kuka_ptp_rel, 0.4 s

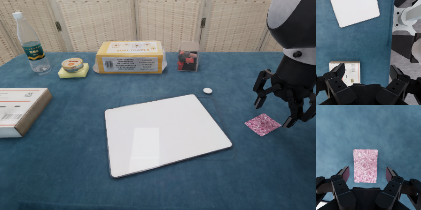R joints 3 12 -6 -149 4 161 7, 436 -283 44, 0 0 -100, -86 -52 0, 70. L joints 0 -39 1 -153 0 112 44, 326 257 302, -4 -2 -100, -100 -3 4, 85. Camera 104 -6 342, 76 4 -65, 5 -100 0

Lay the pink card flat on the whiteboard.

R: PTP_REL {A1 -0.49, A2 2.58, A3 0.67, A4 0.64, A5 0.83, A6 1.89, A7 -0.59}
R: GRIP(70.0)
